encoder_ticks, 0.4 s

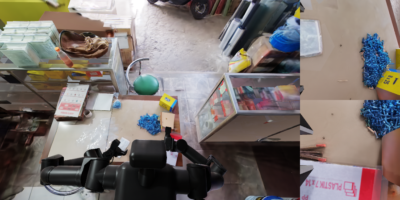R joints -8 -42 47 -121 -118 30 -86, 254 -124 99, 8 3 -100, -11 -99 -4, 52. L joints 5 78 -63 -123 48 0 24, 246 216 84, 59 -41 -70, -57 -82 1, 105. Camera -13 -4 1361, 48 1 -88, 5 -100 2
1957,1566,2582,673,706,2384,1067,52,2104,2932,1332,646,2592,2045,2318,105

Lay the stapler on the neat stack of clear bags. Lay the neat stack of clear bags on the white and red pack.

1943,1560,2624,690,695,2351,1066,52,2145,2932,1315,678,2595,1974,2360,106
